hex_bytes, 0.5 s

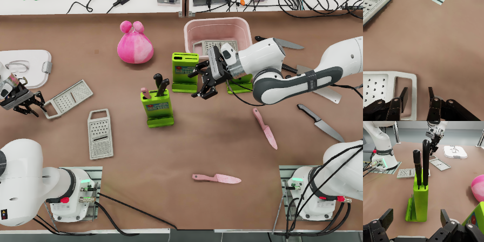R 29 791 417, -82 56 -12, -14 1 99, 84. L -705 985 382, 24 91 -33, -80 -1 -60, 36. Camera 1035, -1 95 32, 100 1 0

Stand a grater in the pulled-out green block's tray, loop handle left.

8008008008008008000097C47FC8858008008008F8
